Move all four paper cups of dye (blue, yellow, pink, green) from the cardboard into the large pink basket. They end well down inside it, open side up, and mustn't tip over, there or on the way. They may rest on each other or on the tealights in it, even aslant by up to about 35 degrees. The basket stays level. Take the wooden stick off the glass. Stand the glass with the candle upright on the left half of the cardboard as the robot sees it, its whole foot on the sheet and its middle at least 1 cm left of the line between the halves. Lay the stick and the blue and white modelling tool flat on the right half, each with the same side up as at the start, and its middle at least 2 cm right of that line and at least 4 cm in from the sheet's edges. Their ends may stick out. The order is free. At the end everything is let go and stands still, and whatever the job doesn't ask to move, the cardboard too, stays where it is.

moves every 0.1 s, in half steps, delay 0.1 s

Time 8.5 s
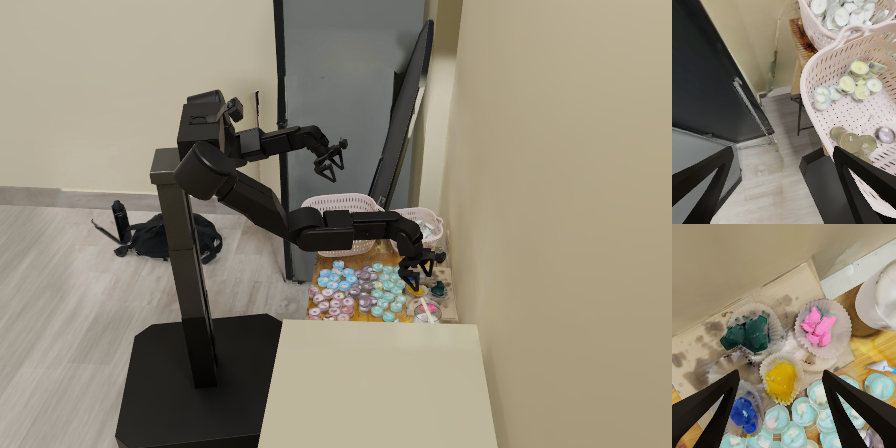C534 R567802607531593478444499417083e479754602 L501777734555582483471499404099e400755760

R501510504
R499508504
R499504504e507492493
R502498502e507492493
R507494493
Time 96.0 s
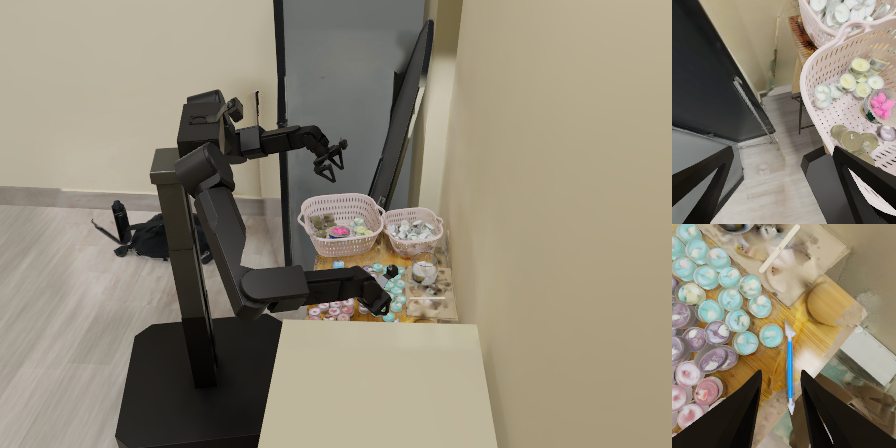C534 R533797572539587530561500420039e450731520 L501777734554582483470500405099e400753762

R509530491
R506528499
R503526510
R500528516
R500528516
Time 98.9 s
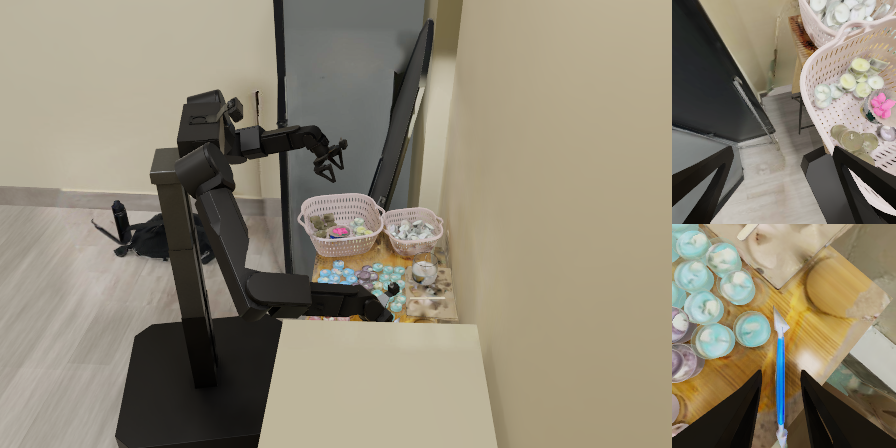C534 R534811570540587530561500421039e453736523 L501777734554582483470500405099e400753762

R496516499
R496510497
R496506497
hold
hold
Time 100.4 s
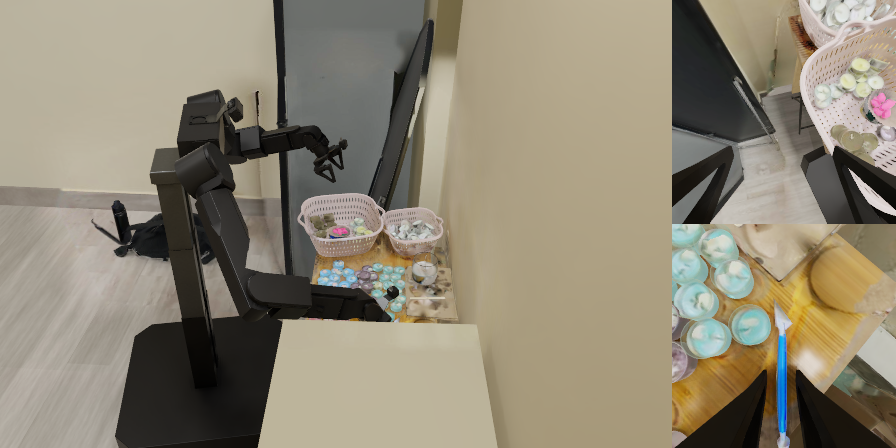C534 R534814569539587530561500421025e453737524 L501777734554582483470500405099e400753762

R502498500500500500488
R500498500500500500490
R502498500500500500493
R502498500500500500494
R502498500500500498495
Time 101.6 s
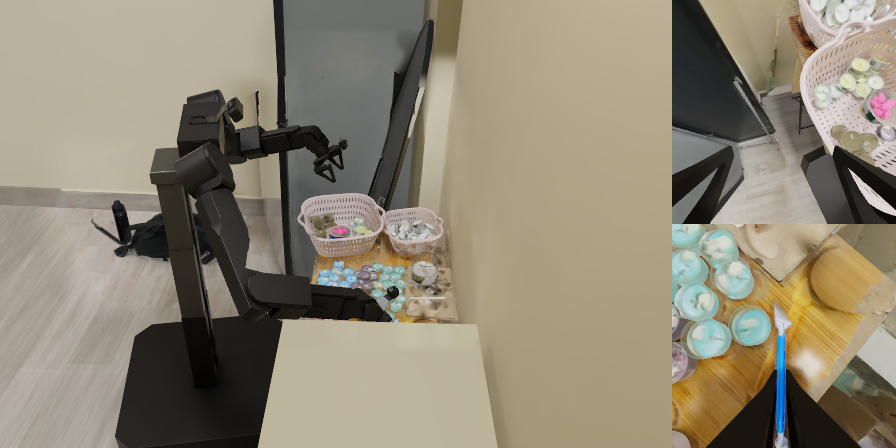C534 R534814569539587530561500421009e453737524 L501777734554582483470500405099e400753762

R515432510500506498500
R532412515501514496500
R553424536505516493500
R570438549505516491500
R571464557505516493500
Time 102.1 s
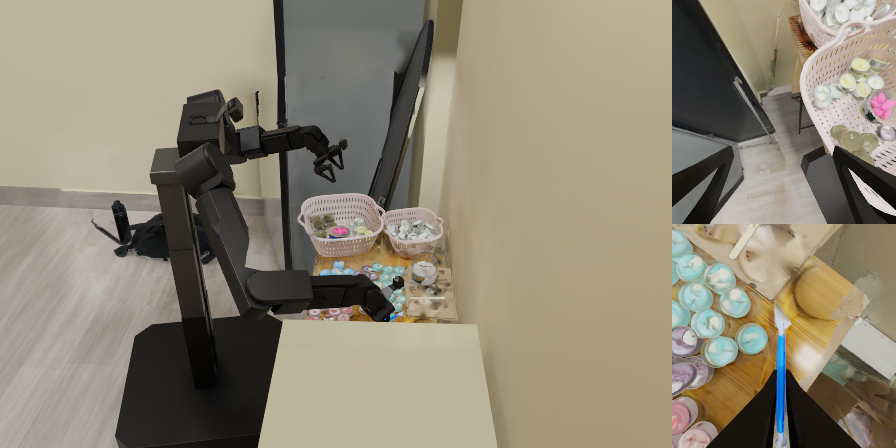C534 R538804571540589523552499414009e454736524 L501777734554582483470500405099e400753762

R567480564505514495500
R568488546502516498500
R569488538502516498500
R569490538501516496500
R565494542500516498500
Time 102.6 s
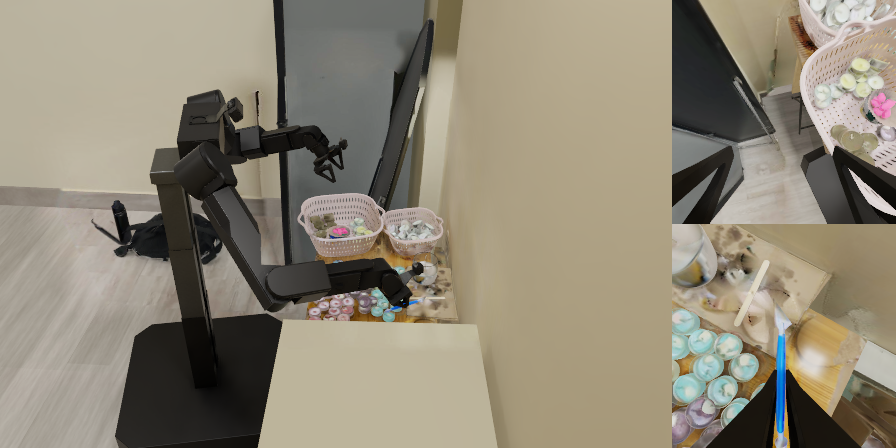C534 R552801583545587519540500408009e464741536 L501777734554582483470500405099e400753762

R562496545502516500500
R564494544502516500500e548510572
R563498539500516500500e546508571
R557502537504518501500
R544496520502512498500
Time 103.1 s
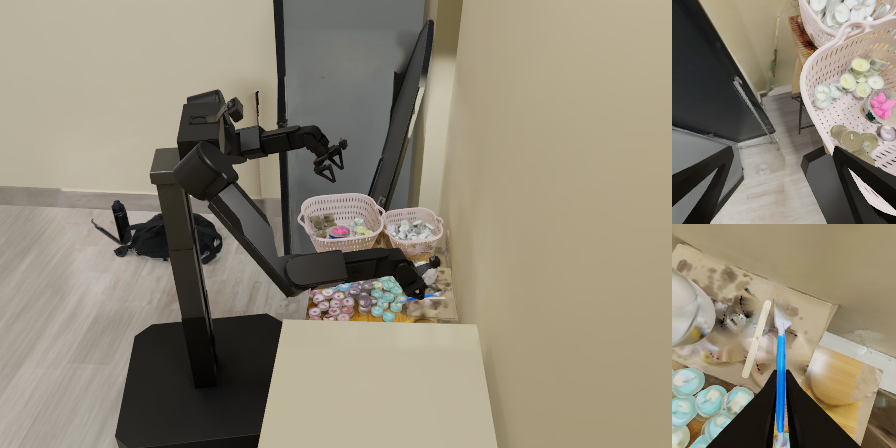C534 R565803593547587513528500404009e475744551 L501777734554582483470500405099e400753762

R529504506500508498500
R521514497500506498500
R516520502
R515512508
R515504508
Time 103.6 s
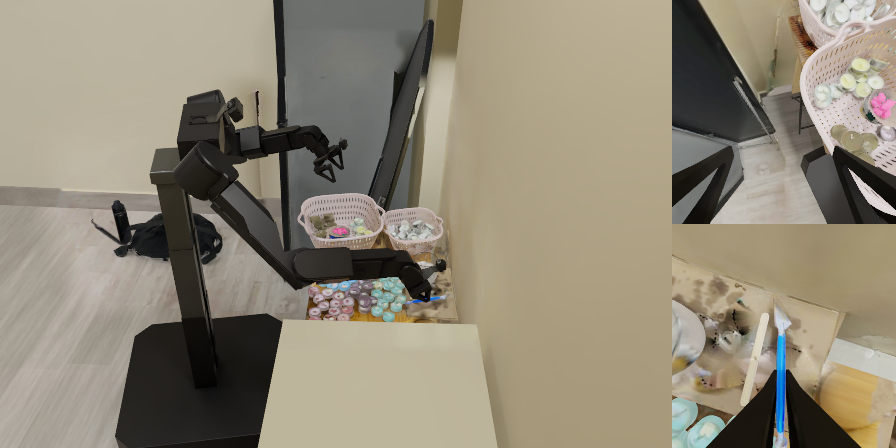C534 R569808595547587511523500403009e478745558 L501777734554582483470500405099e400753762

R514502504
R510502503
R509504505
R509506507
R507504509
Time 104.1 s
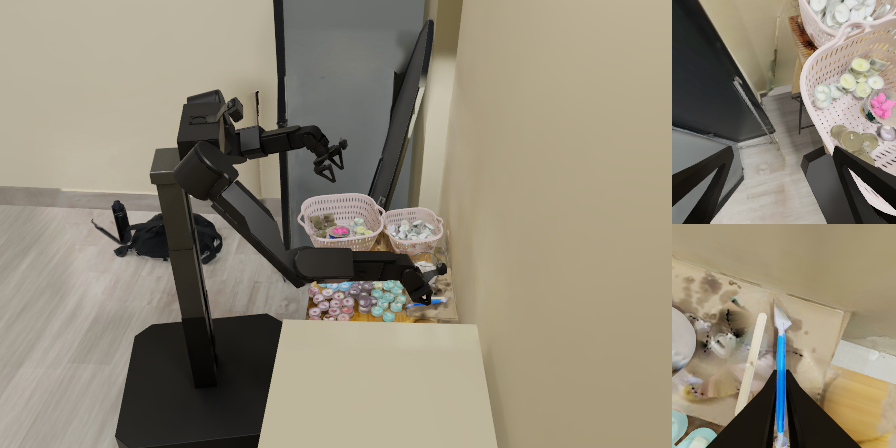C534 R570811595548587511523500403009e479745560 L501777734554582483470500405099e400753762

R507496507
R509490505
R509490505
R509490505
R507490507
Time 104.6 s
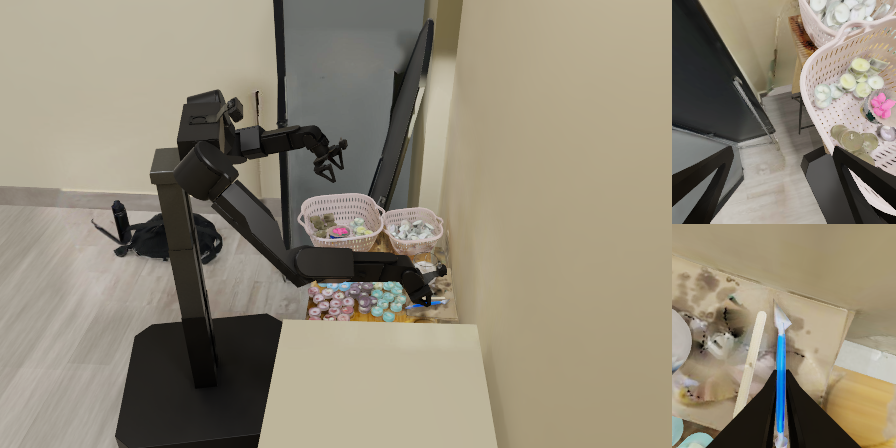C534 R570812595548587511523500403009e479745561 L501777734554582483470500405099e400753762

R503496505
hold
hold
hold
R500500500500502500520
R500500500500502500520
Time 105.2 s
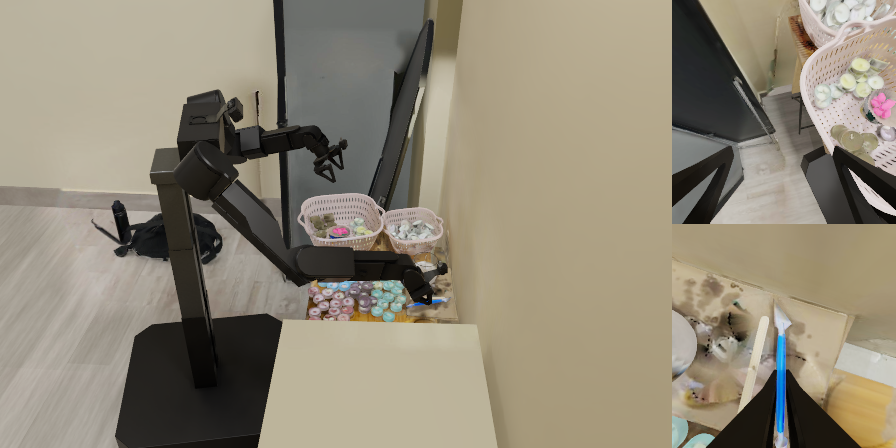C534 R571811596548587511523500403011e480745561 L501777734554582483470500405099e400753762

R500500502500500500514
hold
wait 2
R500472500
R500444500
R489408504
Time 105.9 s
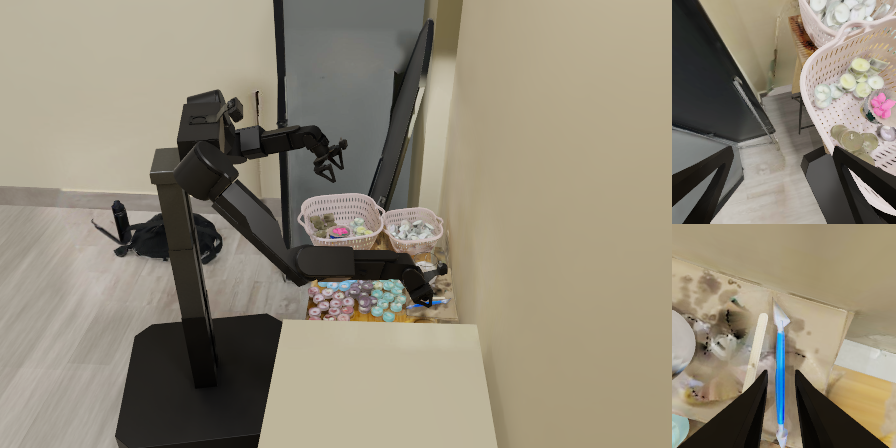C534 R570810596546588510522500402027e479745560 L501777734554582483470500405099e400753762

R477390495501500494500
R460404494503498492500
R447432502503496494500
R445462502
R456468498
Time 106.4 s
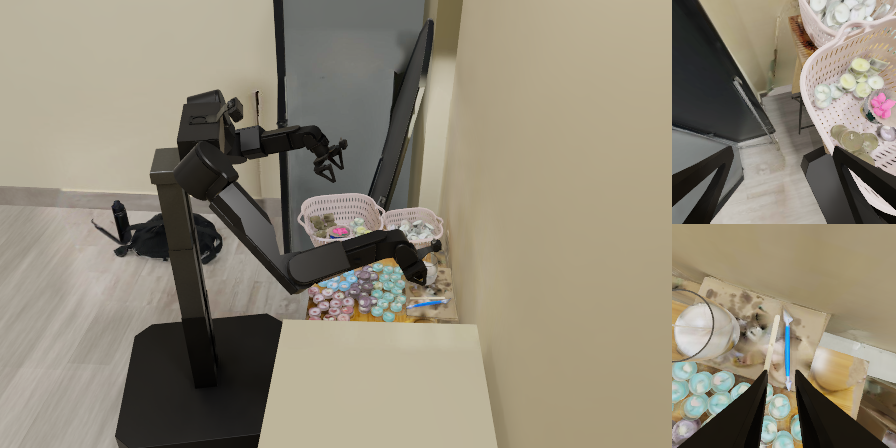C534 R563790598547587510522500402027e476743551 L501777734554582483470500405099e400753762

R479476491
R490488486
R494500483
R494500483
R494500483
R494500483
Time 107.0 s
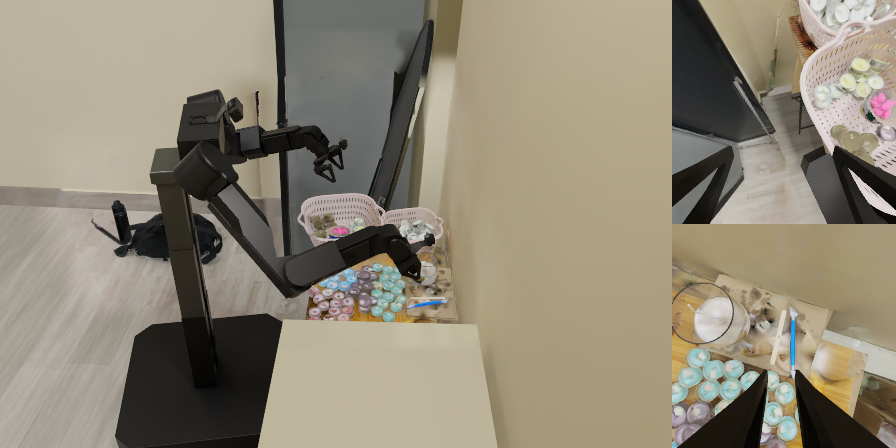C534 R560787599548587511524500403027e473743548 L501777734554582483470500405099e400753762

R496500485
R497500492
hold
hold
hold
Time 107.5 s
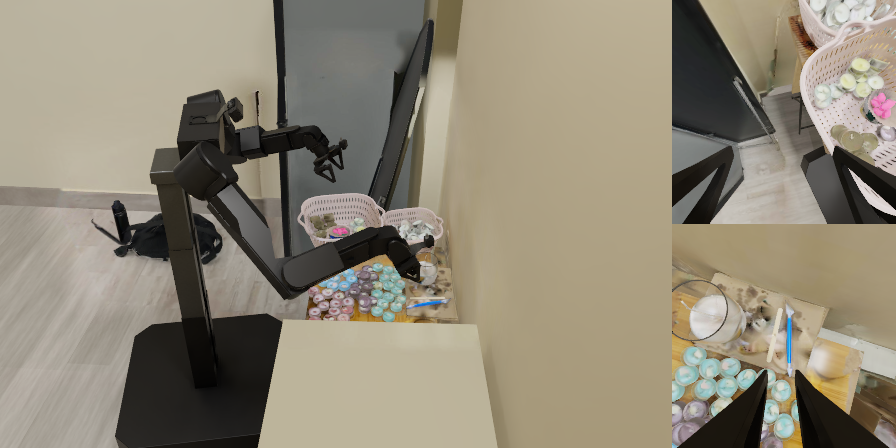C534 R559787597548587511523500403027e472743547 L501777734554582483470500405099e400753762

hold
hold
hold
hold
hold
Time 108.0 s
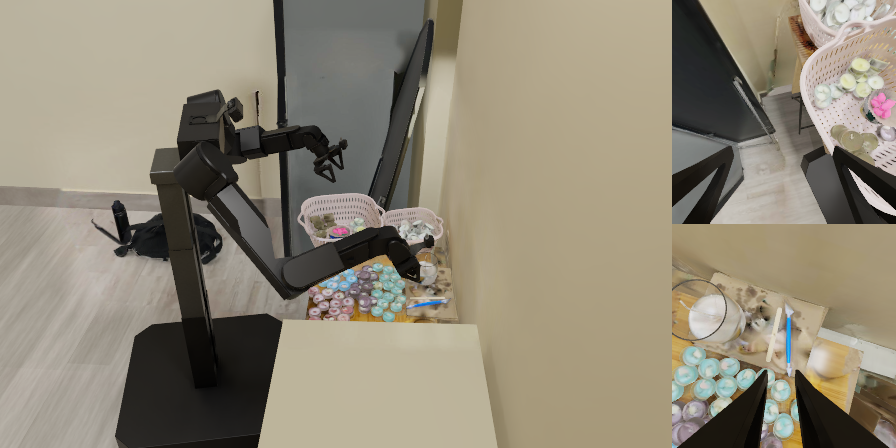C534 R559787597548587511523500403027e472743547 L501777734554582483470500405099e400753762

hold
hold
hold
hold
hold
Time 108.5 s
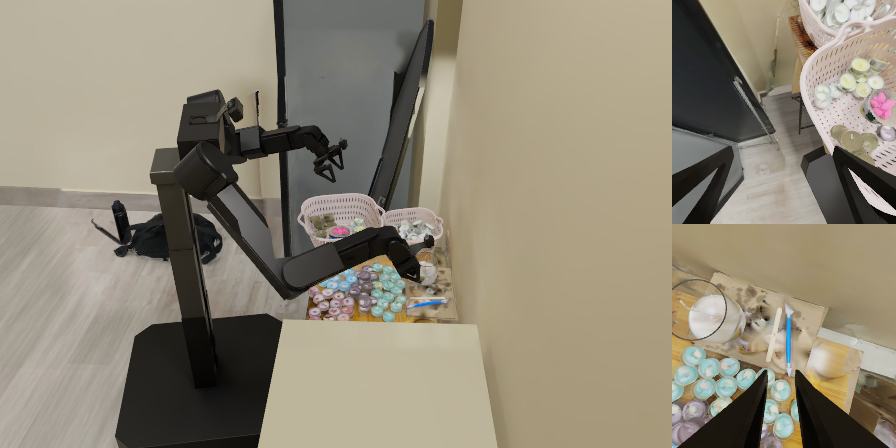C534 R559787597548587511523500403027e472743547 L501777734554582483470500405099e400753762

done
